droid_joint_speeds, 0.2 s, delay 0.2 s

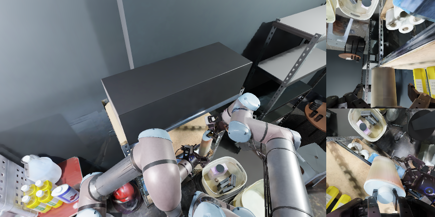R joints 66 -110 122 -103 -70 -89, 405 -244 238, 15 31 -94, -90 43 0, 31. L joints 11 -43 127 -241 -56 -12, 389 -229 83, 69 -65 -31, 69 73 0, 87. Camera -80 -4 989, 66 1 -75, -1 -100 -2

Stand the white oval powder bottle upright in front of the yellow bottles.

[0.00, 0.01, 0.00, -0.01, 0.00, 0.00, 1.00, 0.01, 0.00, -0.02, 0.01, -0.01, 0.00, 0.09]
